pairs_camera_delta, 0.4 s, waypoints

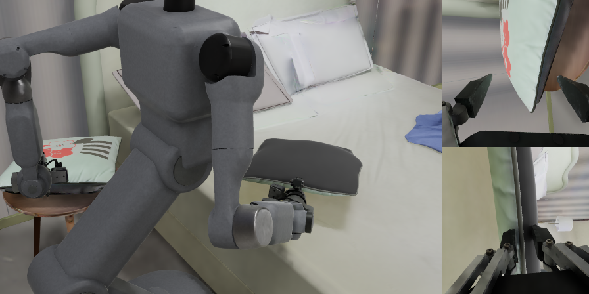R 248 111 1740, 22 -28 93, 3 -96 -29, 23. L -589 86 1838, -21 -4 98, 9 99 6, 87. Camera 999, 0 -89 -46

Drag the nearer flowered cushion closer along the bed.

R: position x=-7 y=+28 z=+10 rotation rx=-0.7 ry=-0.4 rz=+0.8 grip=-23 | L: position x=+0 y=+0 z=+0 grip=+1
